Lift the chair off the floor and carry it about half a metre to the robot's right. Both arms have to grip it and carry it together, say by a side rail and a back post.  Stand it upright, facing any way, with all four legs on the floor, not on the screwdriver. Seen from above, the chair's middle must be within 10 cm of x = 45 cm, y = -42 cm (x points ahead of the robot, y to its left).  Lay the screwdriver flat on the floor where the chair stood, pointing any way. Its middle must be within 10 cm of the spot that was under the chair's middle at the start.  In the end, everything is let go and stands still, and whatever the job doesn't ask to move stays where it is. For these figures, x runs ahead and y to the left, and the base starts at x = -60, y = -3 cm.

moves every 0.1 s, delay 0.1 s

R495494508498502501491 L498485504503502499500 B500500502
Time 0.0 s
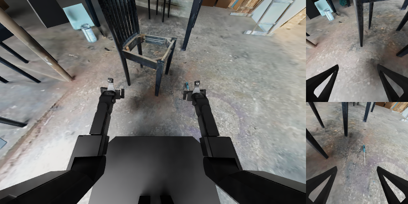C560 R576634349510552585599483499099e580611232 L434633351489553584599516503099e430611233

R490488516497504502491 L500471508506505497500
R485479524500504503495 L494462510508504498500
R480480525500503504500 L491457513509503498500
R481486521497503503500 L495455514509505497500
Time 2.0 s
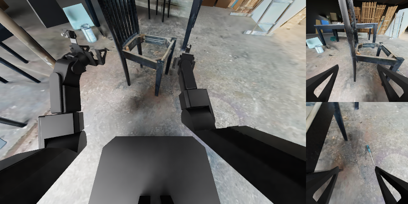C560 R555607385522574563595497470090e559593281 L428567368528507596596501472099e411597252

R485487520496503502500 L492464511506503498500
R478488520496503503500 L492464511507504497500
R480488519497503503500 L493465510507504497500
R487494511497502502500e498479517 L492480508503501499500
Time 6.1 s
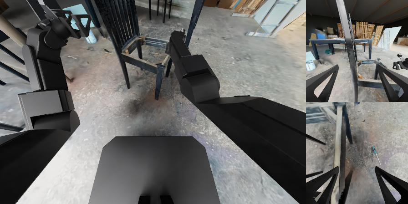C560 R545596400523582552592500460090e554567303 L424539376539486591592500461099e406586267

B520496502
B520496502
B520496502
B520496502
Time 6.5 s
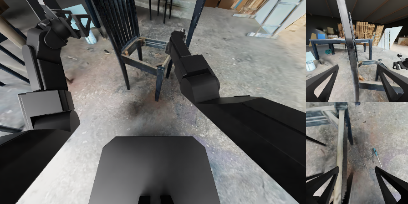C560 R545596400523582552592500460090e554567303 L424539376539486591592500461099e406586267

B520496502
B521496502
B521496502
B521497502
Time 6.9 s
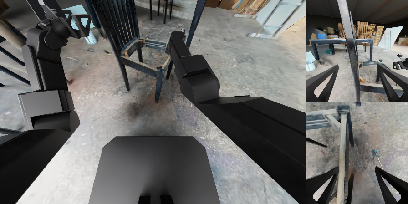C560 R545596400523582552592500460090e554567303 L424539376539486591592500461099e406586267

B521497501
B520497501
B520496502
B520496502
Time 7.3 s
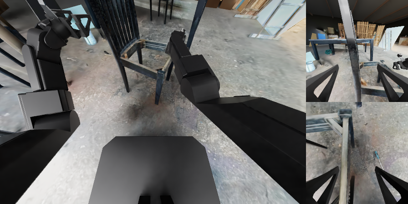C560 R545596400523582552592500460090e554567303 L424539376539486591592500461099e406586267

B520496502
B520496502
B520496502
B520496502
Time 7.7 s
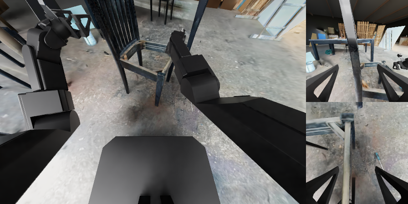C560 R545596400523582552592500460090e554567303 L424539376539486591592500461099e406586267

B520496502
B521496502
B521496502
B521497502
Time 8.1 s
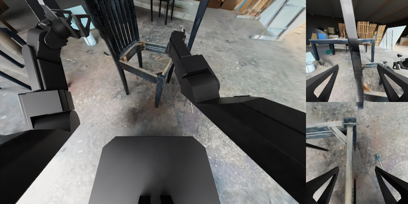C560 R545596400523582552592500460090e554567303 L424539376539486591592500461099e406586267

B521497502
B520497502
B520496502
B520496502
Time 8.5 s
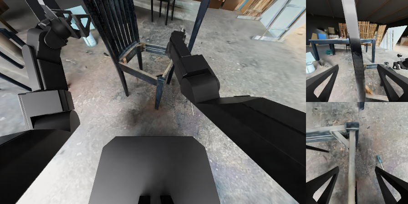C560 R545596400523582552592500460090e554567303 L424539376539486591592500461099e406586267

B520496502
B520496502
B516497501
B511498501
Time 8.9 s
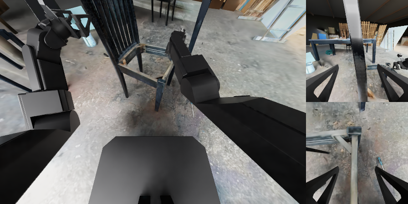C560 R545596400523582552592500460090e554567302 L424539376539486591592500461099e406586267

B506499501
hold
hold
hold
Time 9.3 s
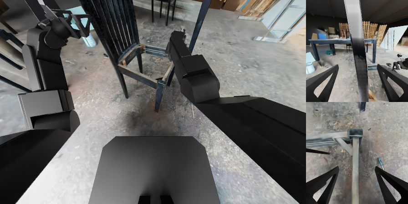C560 R545596400523582552592500460090e554567303 L424539376539486591592500461099e406585268

hold
R501510500 L505496511
R502520500 L511491521
R502528498 L513489526
R500528496 L515493522501501499500
R499525495 L512499519
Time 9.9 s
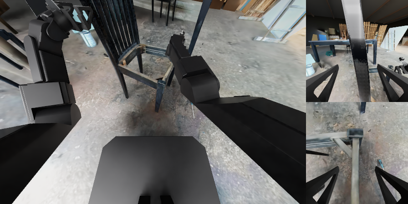C560 R546600401524581554592500460090e554567303 L427534383539485591592500461099e407582273

R498517496 L507502511
R498516496 L506499509
R499516497 L506499509
R498516496e504500500 L507498510
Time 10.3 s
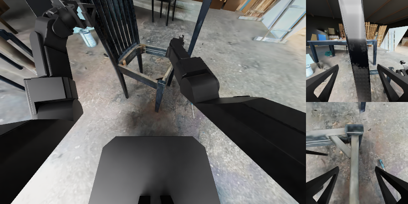C560 R546604402524581554592500460090e553567303 L429533387539485591592500461099e409580277

R498514496e504500500 L507499509
R506510498499499496500 L506500508
R508512498 L506500508
R508512497 L507499508
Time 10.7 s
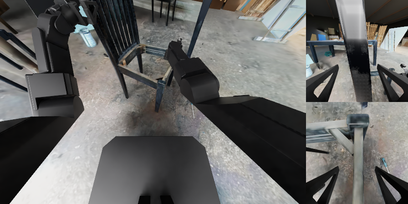C560 R543608401521582553592502461090e553567303 L430532390539485591592500461099e410578280

R506510497 L506500507
R505507498 L504501504
R505507497 L503502502
R505506498 L503502501
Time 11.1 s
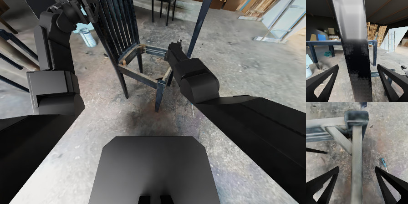C560 R544610401522582553592501461090e553567303 L431532392539485591592500461099e411577281

R505505498 L503502501
R505504499 L503501501
R504502500 L502501501
R504502499
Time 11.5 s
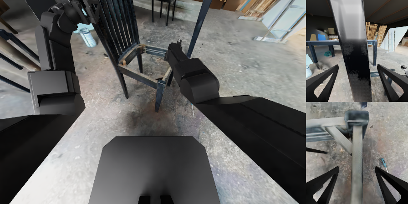C560 R544610401522582553592500461090e553567303 L432532392539485591592500461099e411577282

R504501499
R504500500
R503500500
hold
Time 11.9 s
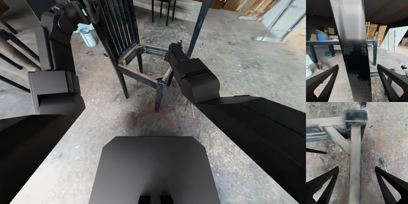C560 R545610401523582552592500461090e554567303 L432532392539485591592500461099e411577282

hold
hold
R500501499500500500460 L500500500500499500460
R500501500500500500460 L500500500500499500460
R500499501501500500460 L501499498500500500460
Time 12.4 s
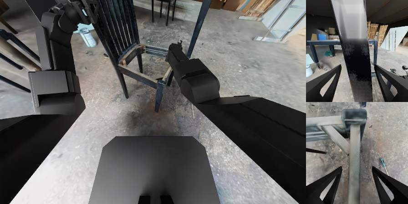C560 R545611400523582552592500461064e554567303 L432532393538486591592500462074e411577282

R500499500500500500460 L500500499500500500460
R500499500500500500462 L498499499500499499460
R502498500501501500478 L496499499500499499460
R501499501501500500478 L496500499500499500460
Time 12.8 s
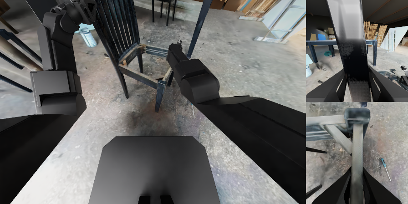C560 R545611400522582552592500461023e553567303 L433532393539486591592500461046e412577282

R501499501501500500478 L497501499500499500460
R501494500 L498495499
R501489500 L498488500
R501480502 L498482500
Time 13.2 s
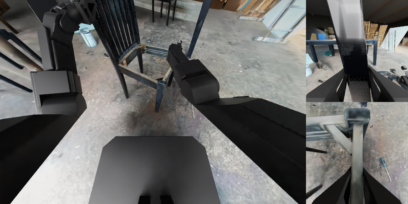C560 R545611400522582552592500461023e554568302 L434532393539486591592499461046e412577282

R501472504 L497474500
R501465506503499499490 L497464499
R500455510505499498490 L497454499505500500490
R501446514507499498490 L498444498507500500490
